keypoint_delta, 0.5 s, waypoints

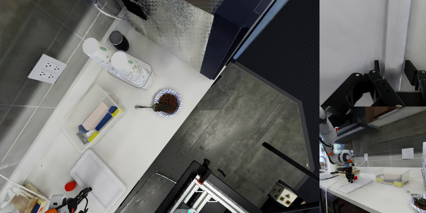R -574 740 -454, 1 100 1, -65 1 -76, 45. Camera 758, -19 98 6, 98 19 0

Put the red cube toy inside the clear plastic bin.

R497472499502501505497501497
